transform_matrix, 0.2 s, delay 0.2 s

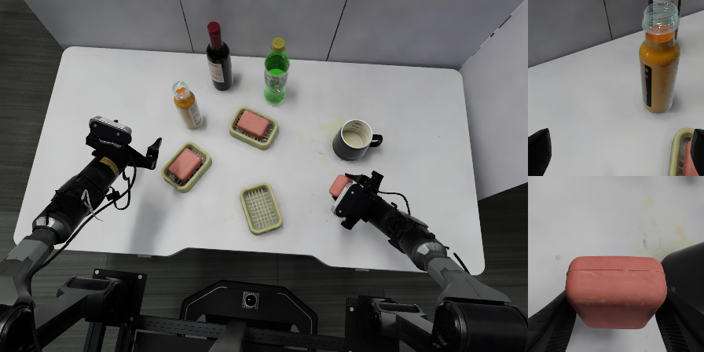R 286 -217 87, 58 43 -69, 81 -42 41, 55. L 348 276 176, 82 -12 -57, -26 -95 -17, 99. Camera 41 -29 921, 30 1 -95, 8 -100 1
right matrix: 0.112 0.808 0.578 0.286 0.801 -0.418 0.428 -0.217 0.588 0.415 -0.695 0.087; gripper: 0.055
left matrix: 0.516 -0.261 0.816 0.348 -0.286 -0.950 -0.123 0.276 0.807 -0.170 -0.565 0.176; gripper: 0.099

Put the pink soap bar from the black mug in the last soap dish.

right matrix: -0.159 0.808 0.567 0.283 0.904 -0.112 0.414 -0.190 0.398 0.578 -0.713 0.093; gripper: 0.042
left matrix: 0.517 -0.261 0.815 0.348 -0.287 -0.950 -0.123 0.276 0.807 -0.170 -0.566 0.175
